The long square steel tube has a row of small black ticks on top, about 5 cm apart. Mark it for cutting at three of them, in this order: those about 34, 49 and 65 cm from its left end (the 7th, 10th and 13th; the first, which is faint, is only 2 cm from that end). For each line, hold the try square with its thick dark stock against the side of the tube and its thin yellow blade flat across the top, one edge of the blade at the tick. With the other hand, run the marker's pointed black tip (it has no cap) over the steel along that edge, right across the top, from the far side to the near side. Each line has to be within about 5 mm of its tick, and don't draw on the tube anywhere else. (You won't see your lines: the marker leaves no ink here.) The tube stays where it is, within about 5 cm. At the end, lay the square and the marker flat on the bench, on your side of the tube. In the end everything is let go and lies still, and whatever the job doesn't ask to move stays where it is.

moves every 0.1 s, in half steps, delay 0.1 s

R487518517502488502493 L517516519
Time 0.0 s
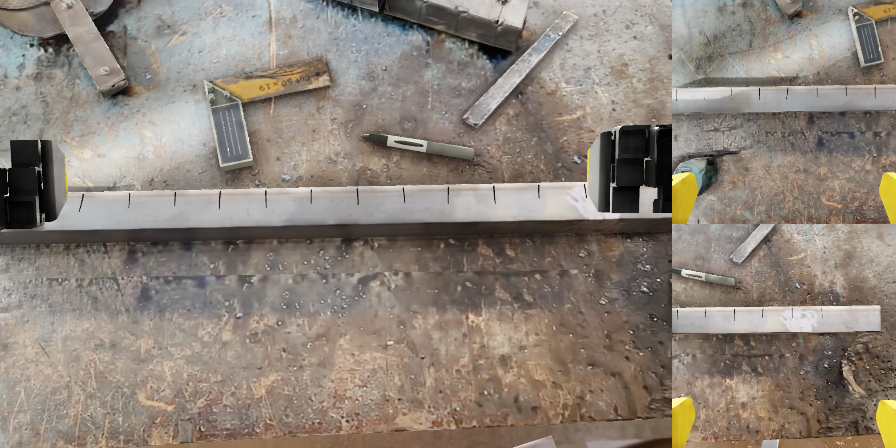C569 R572642315503590544600497500094 L434642315497588546600504500094

R472534535504476504493 L532534540500496500500
R449566559508454508484 L556562569500492498488
R430586574507436512487 L568580586498486498488
R418604578507422514481 L573596592494482498486
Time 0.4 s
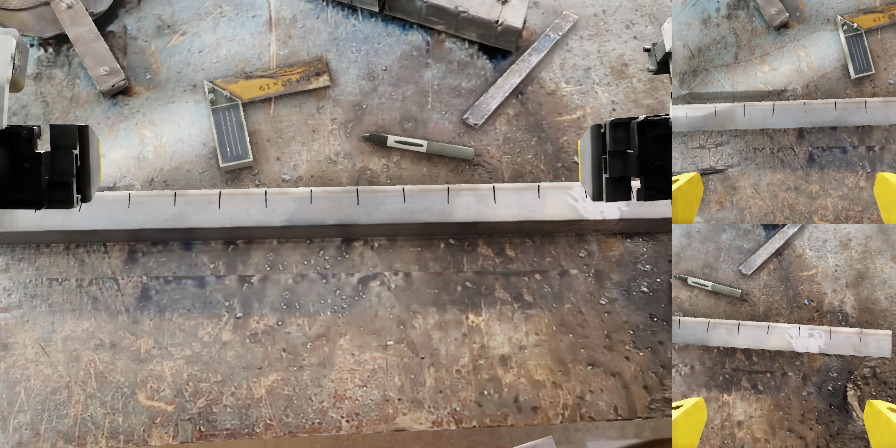C569 R568650325494587549599498515076 L443650325498588548600503498083

R414606578509414515487 L569602590494478498491
R412606571511410517481 L565602588498476500488
R410604567513406517486 L566604586498476500492
R411608563515402519484 L564608583498476500490
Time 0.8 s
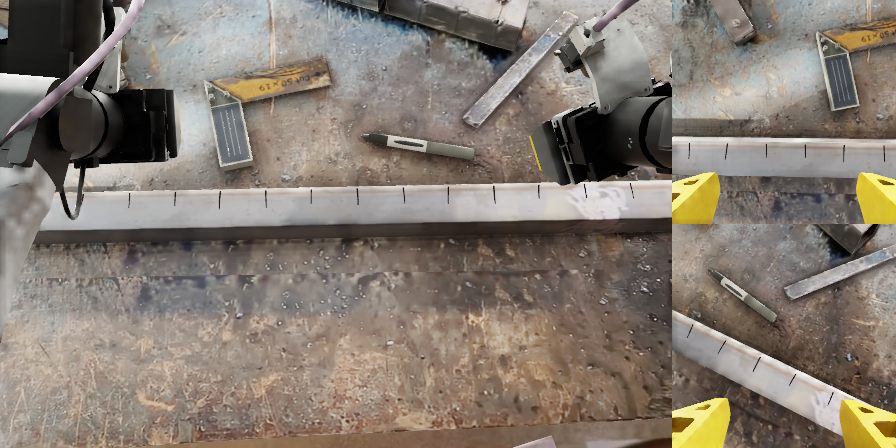C569 R557672341466584543582504557048 L458671344496589546600502505065

R413610561519400519490 L562612583498476500494
R417610558521398521495 L558618577498476500500
R421602560527394523500 L556622575498476500500
R437566557531410522500 L543598560500480500500
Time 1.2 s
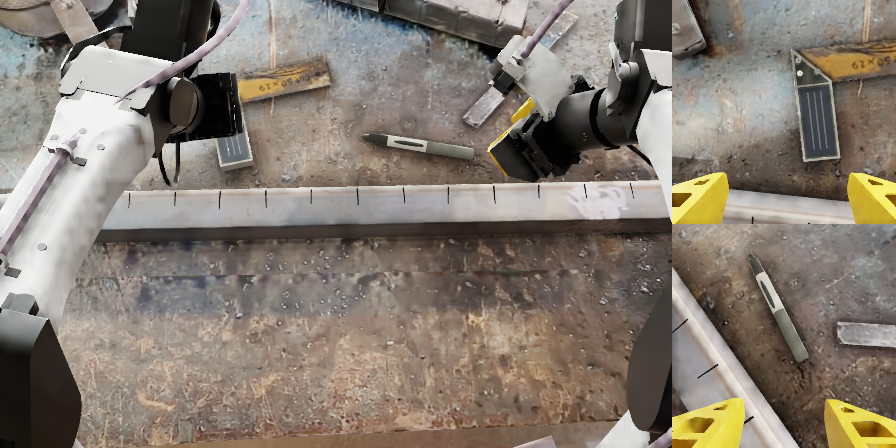C569 R547696350443579521546510588041 L469693356492590542599503514061

R448542543533426520500 L534570548502482500500
R464506528529452516500 L518520537508488500500
R475488521523470513500 L510490531510492499500
R481480511515484511500 L507476528512496499500
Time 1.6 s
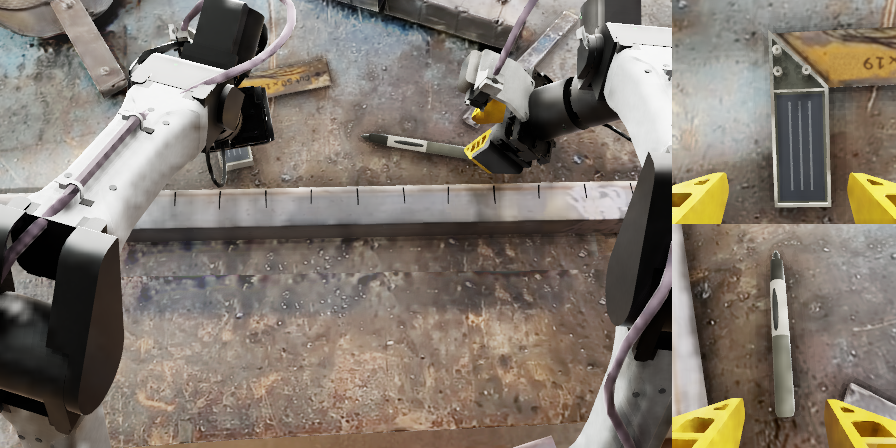C569 R544701353435575514524503597041 L471702358489591539598504519061

R483484509510490509500 L507474528512496499500
R486488507506494508500 L507476526510498501500
R488488507504496508500 L507476524510498501500
R488492505504496506500 L507484518508500500500
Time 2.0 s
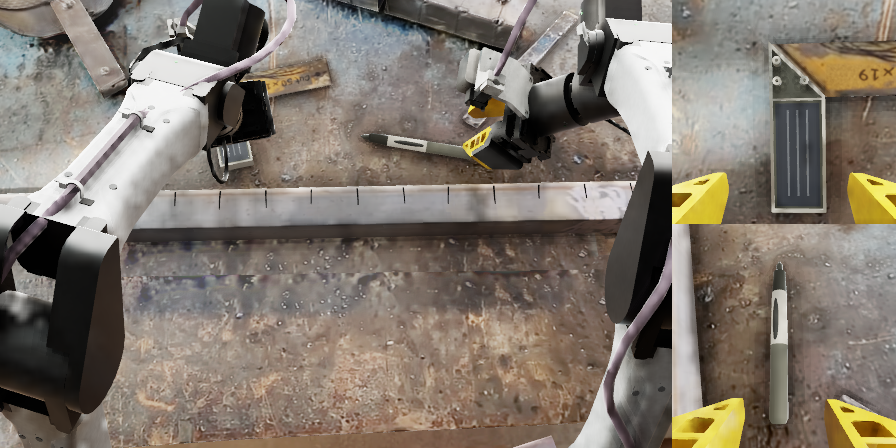C569 R543699354433573515521500598041 L471699360489590542598503520061

R492496502 L504494508
R496500500 L502500504
R500500502
hold
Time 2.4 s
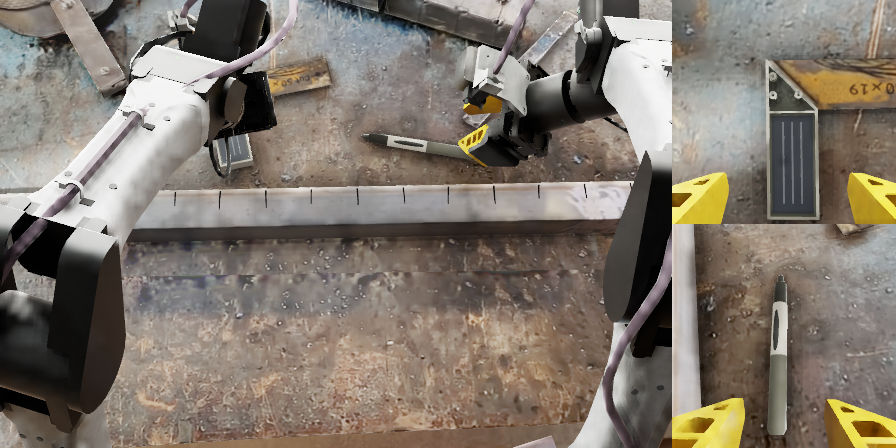C569 R542699354431571514520499598041 L472699361489589543598503520061

hold
hold
hold
L500468496
L500438494
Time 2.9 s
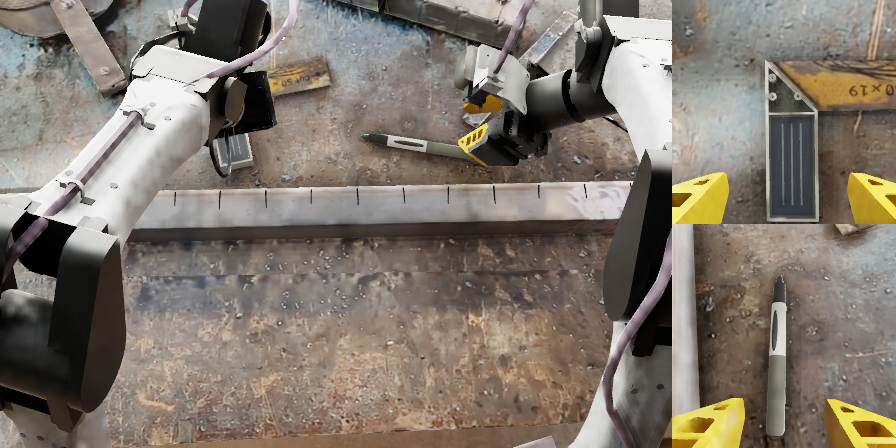C569 R542699354431571514520499598041 L472698361489590543598503520061

L497388480
L494350470
L494348468510500497500
L495360474516500495500
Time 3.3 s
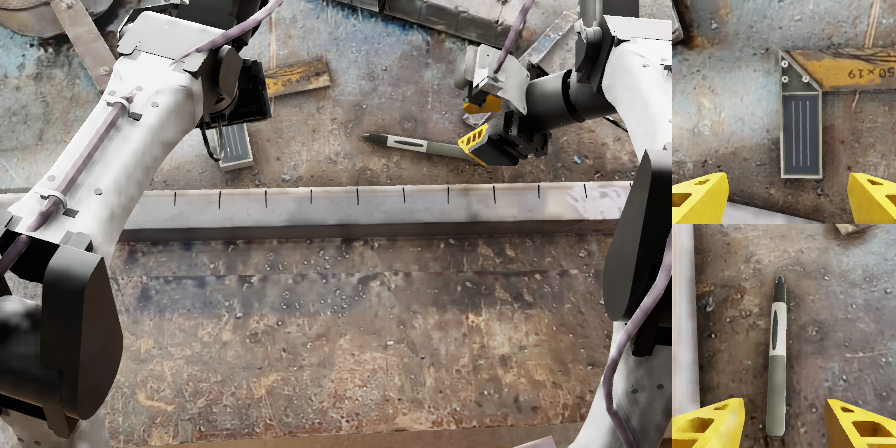C569 R542699354431571514520499598041 L471683357488591539598505520061

L495414480512500497500
L495458484
L497480488
L497484488
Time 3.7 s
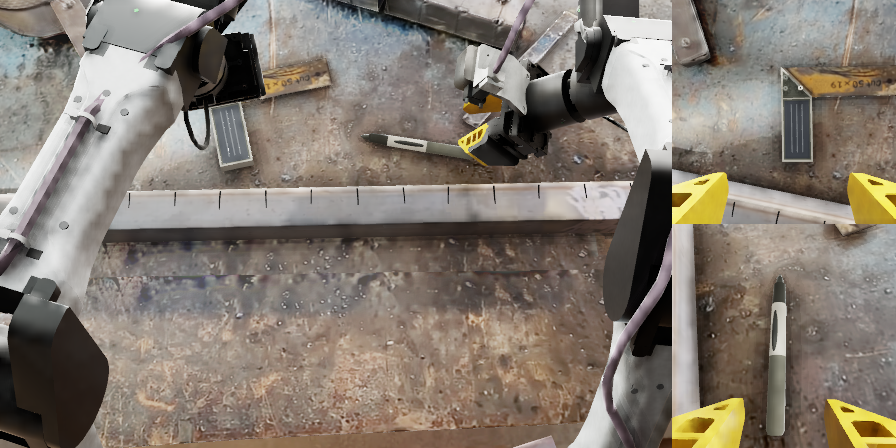C569 R542699354431571514520499598041 L471674356489589543598503520061

L497482488
L495482488
L497482490
L496486492
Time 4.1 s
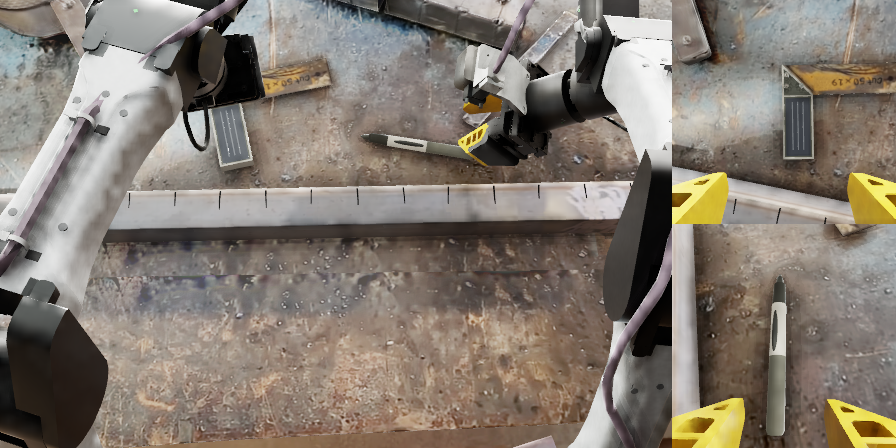C569 R542699354431571514520499598041 L471672355489589544598503520061

L498494494
L498502496
L498508496
L498510498
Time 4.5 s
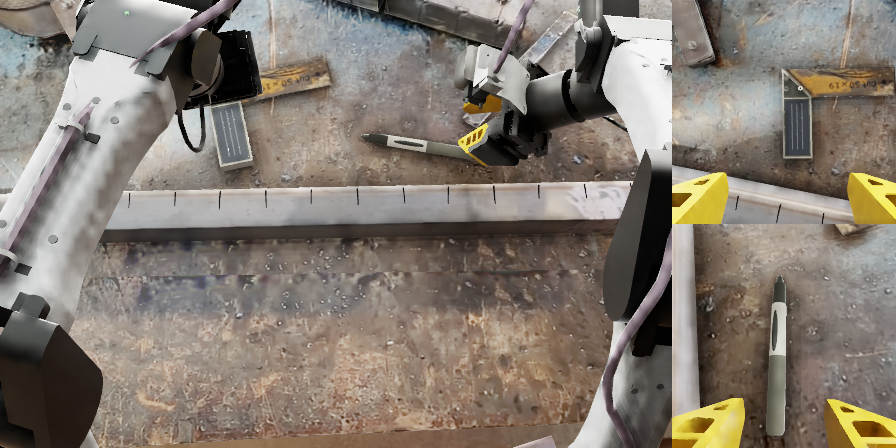C569 R542699354431571514520499598041 L471671355489589545598502520061

L500508498
L500508498
L500508498
L500508498
L500508498
L500506500
L500504500
hold
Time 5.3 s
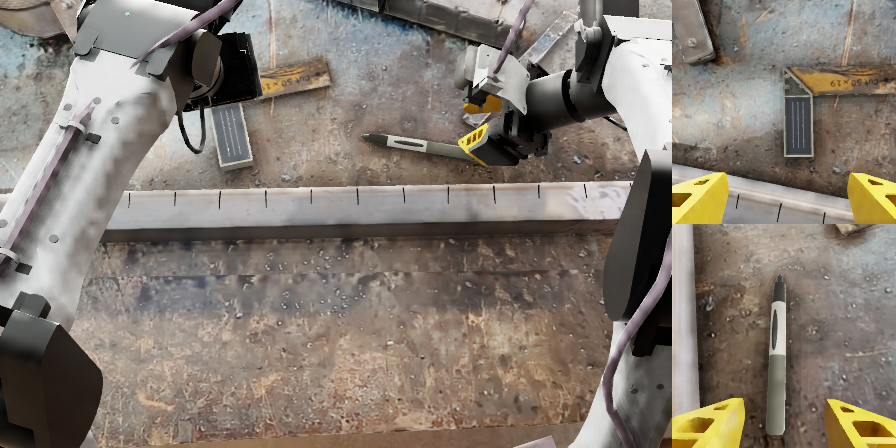C569 R542699354431571514520499598041 L471671355489589544598502520061

hold
L503532510
L507562518
L511608527
L512646533
L509646522490500503500
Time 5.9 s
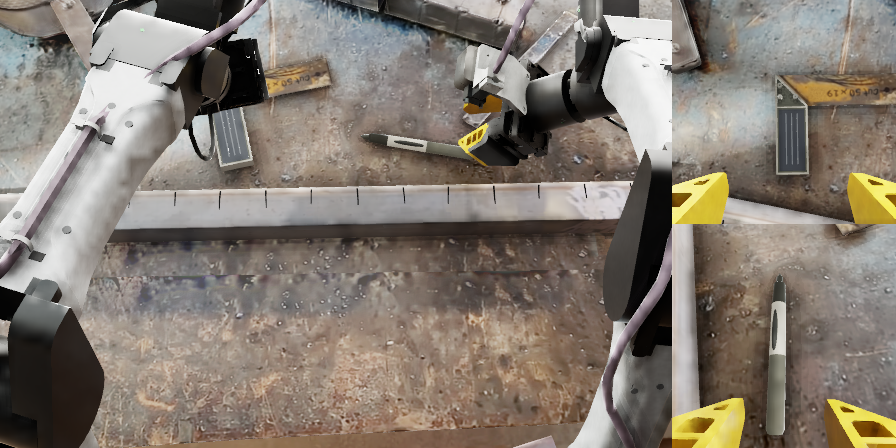C569 R542699354431571514520499598041 L472683360490587548598500520061

L503622510488500503500
L502566506
L502528506
L502514504
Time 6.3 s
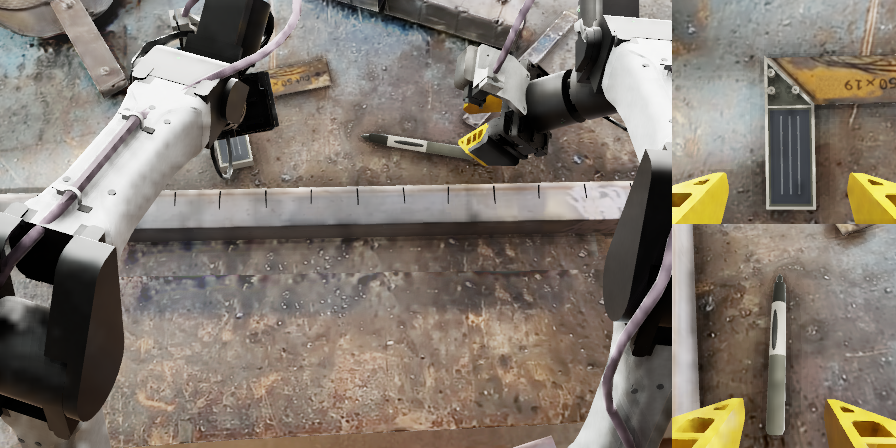C569 R542699354431571514520499598041 L473697360489589544598503520061

L502512504
L502512504
L502512502
L502510502
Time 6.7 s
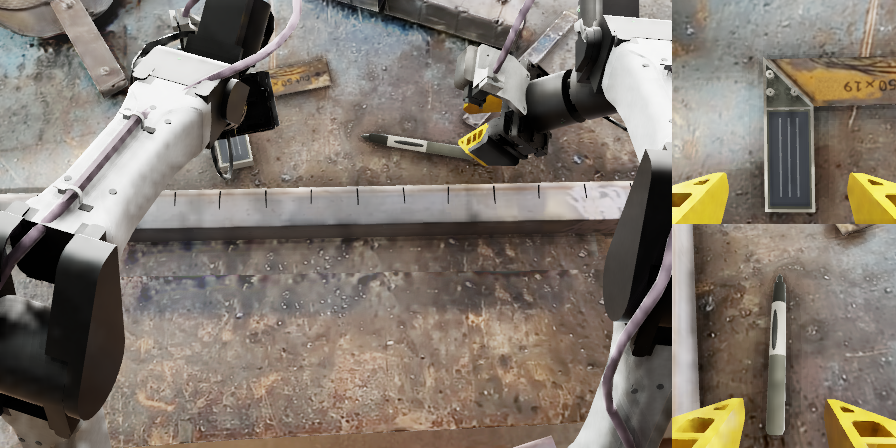C569 R542699354431571514520499598041 L473698360489589544598503520061

L502506502
hold
hold
hold
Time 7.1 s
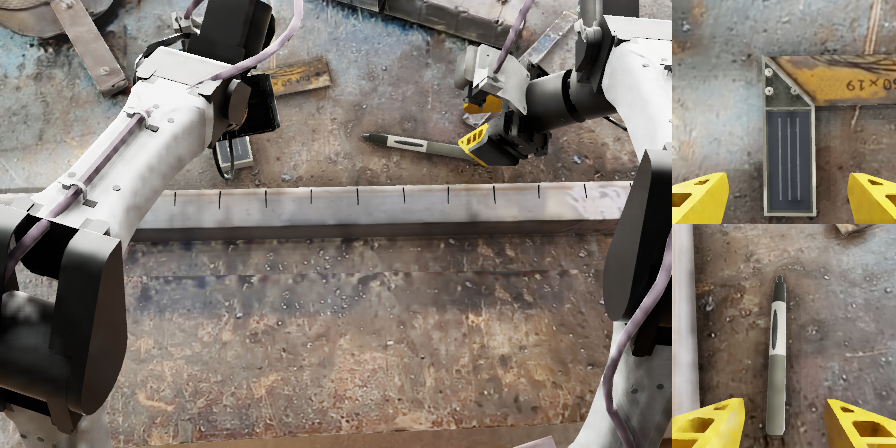C569 R542699354431571514520499598041 L473699360489589543598503520061

hold
L502498500
hold
hold
L502498498
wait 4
L498468496
L498438494
L497382484
L499326488514502495500
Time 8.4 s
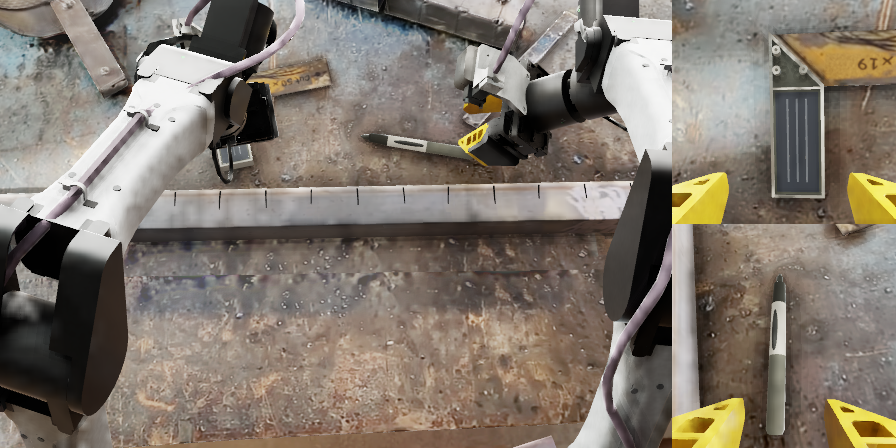C569 R542699354431571514520499598041 L472697356486592535598507519061

L499322488520502493500
L501342490522502493500
L500400494514502495500
L502444498510502497500
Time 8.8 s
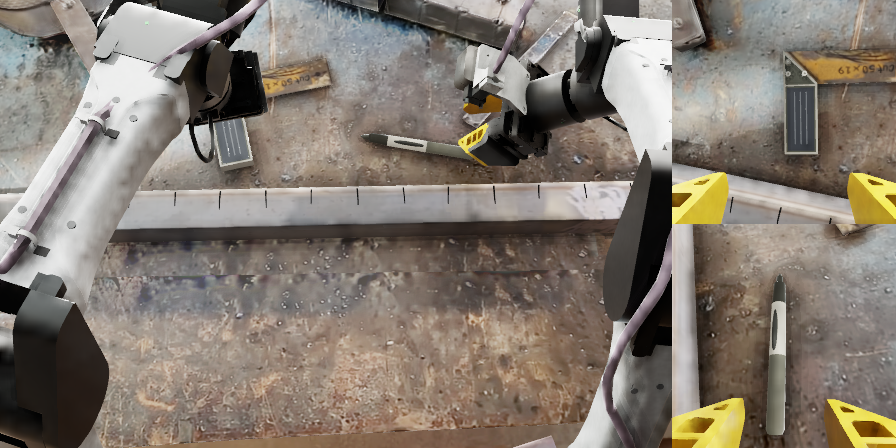C569 R542699354431571514520499598041 L471676353488591541598504520061

L502464502508500496500
L502466502508500496500
L502466502508500498500
L502466502508502498500
L502466502508502498500
L500470502506500498500
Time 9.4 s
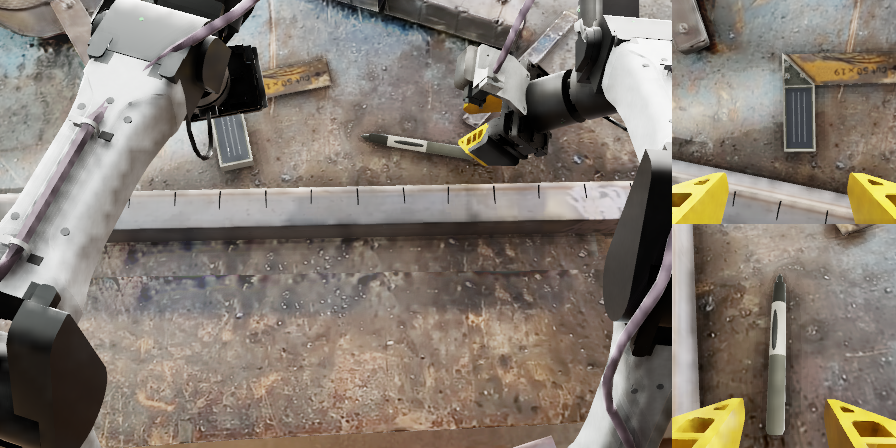C569 R542699354431571514520499598041 L472674354489590542598503519061

L500482500
L500494500
hold
hold
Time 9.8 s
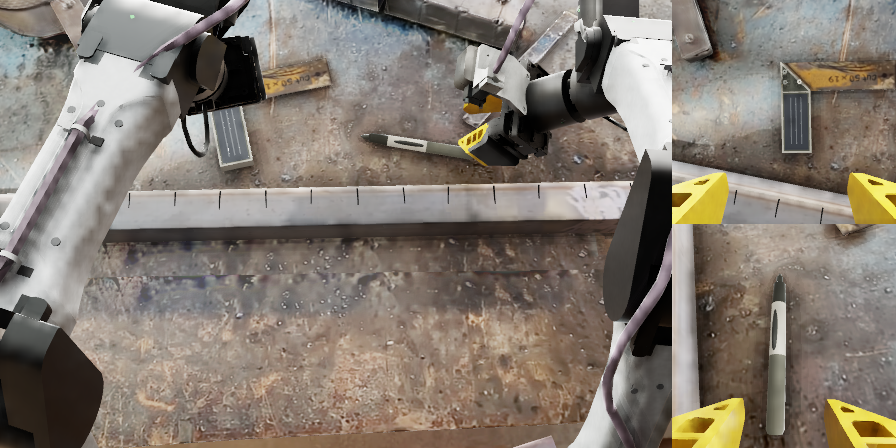C569 R542699354431571514520499598041 L472671354489589544598502519061

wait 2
L501532510
L503560520
L504616530
L501670528488498503500
L497678516482498505500
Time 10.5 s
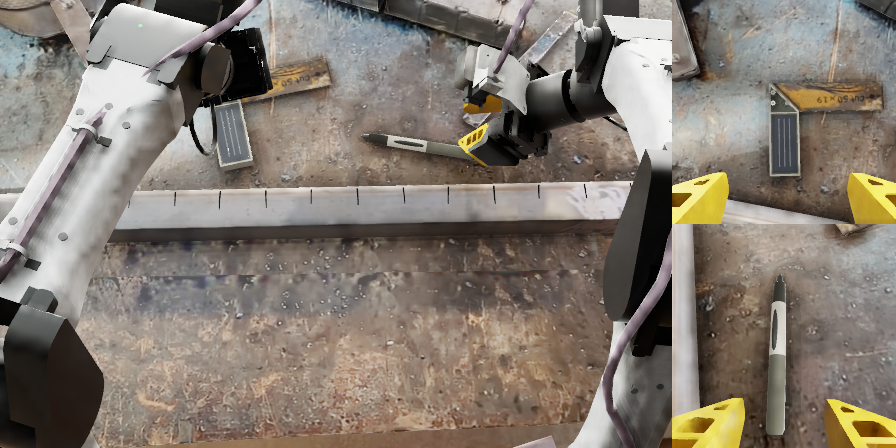C569 R542699354431571514520499598041 L474678361492585551598498519061

L492660502480498507500
L490602493486498505500
L490562491490498503500
L489548489490498503500
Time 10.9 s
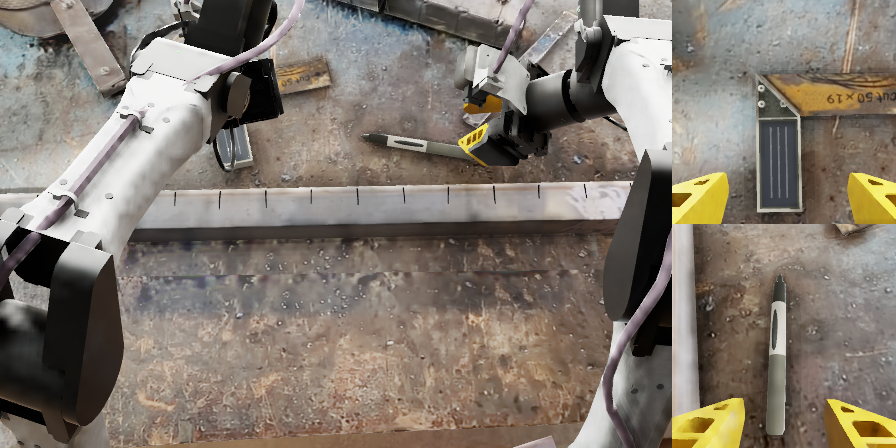C569 R542699354431571514520499598041 L474693362490587548598500519061

L489546489490498503500
L489546489490498503500
L489546489490498503500
L491542489490498503500
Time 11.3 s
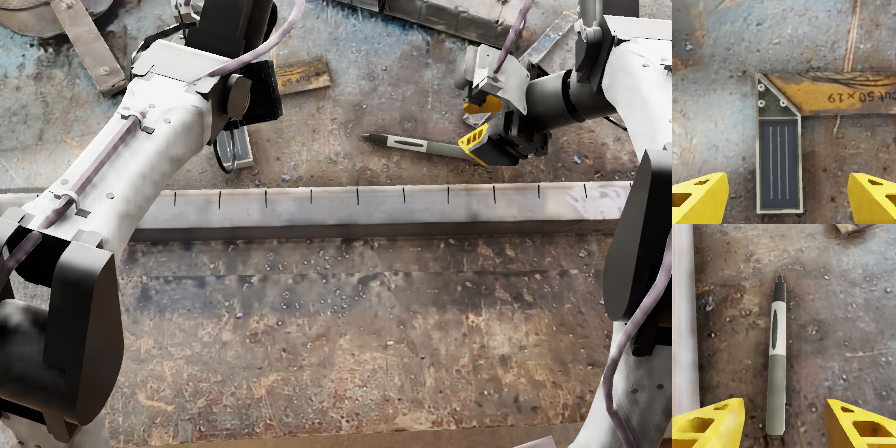C569 R542699354431571514520499598041 L474695362490588546598501519061

L494528492494500502500
L498512498
hold
hold
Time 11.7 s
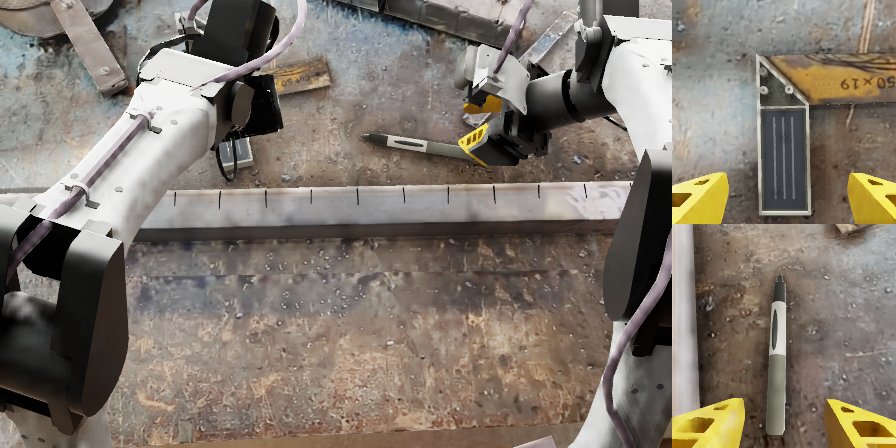C569 R542699354431571514520499598041 L474699360489589544598503519061

hold
L498468498
L498438496
L497382486
L499326488512500495500
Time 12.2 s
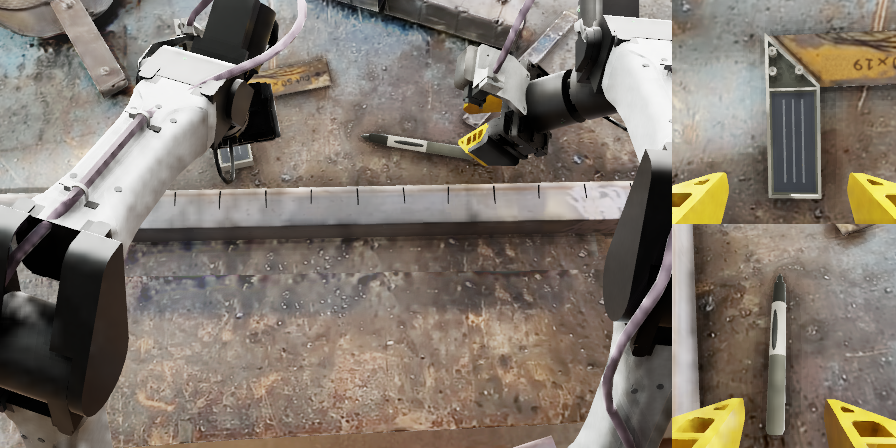C569 R542699354431571514520499598041 L472697356487592536598507519061

L499322488518500493500
L500336492522500491500
L502392494518500493500
L502436498512500497500
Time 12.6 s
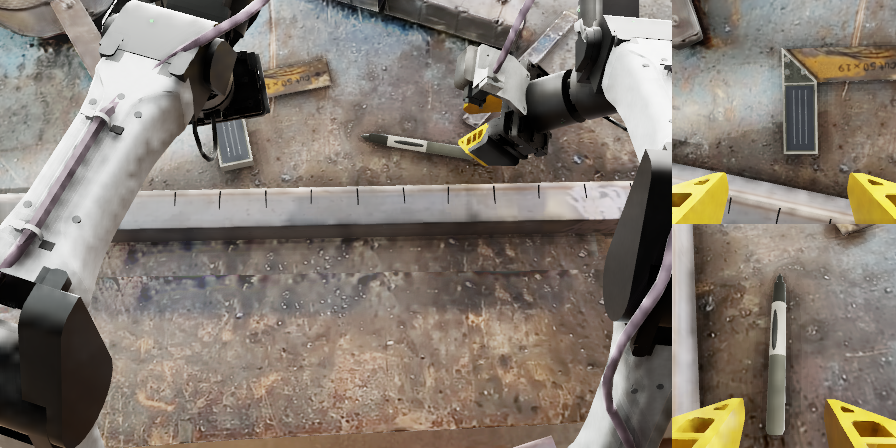C569 R542699354431571514520499598041 L472677354488591540598505519061

L504458502510500497500
L504458502510500497500
L502458504510500497500
L502460504510500497500
